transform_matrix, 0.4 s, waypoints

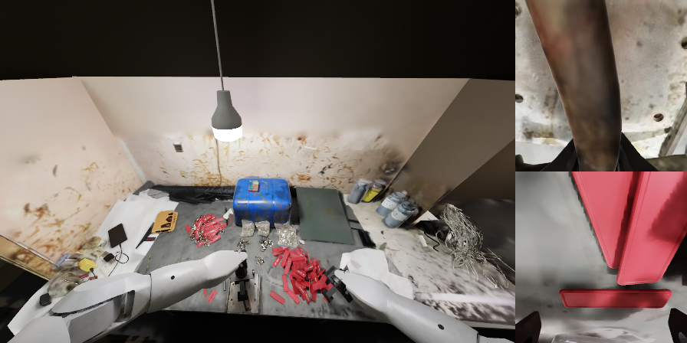R 423 -373 24, 19 -36 -92, 87 50 -1, 89. L 434 136 58, -1 1 -100, -16 99 1, 26. Base. Camera 153 61 940, 81 0 -58, 0 -100 0
right matrix: -0.459 0.868 0.190 0.423 0.792 0.496 -0.355 -0.373 -0.403 -0.013 -0.915 0.024; gripper: 0.089
left matrix: -0.988 -0.157 -0.011 0.434 -0.157 0.988 0.007 0.136 0.009 0.008 -1.000 0.058; gripper: 0.026
base: 0.000 0.000 0.000

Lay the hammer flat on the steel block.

right matrix: -0.457 0.869 0.191 0.430 0.793 0.495 -0.354 -0.373 -0.402 -0.011 -0.915 0.019
left matrix: -0.987 -0.161 -0.022 0.431 -0.161 0.987 0.008 0.134 0.021 0.012 -1.000 0.047; gripper: 0.016
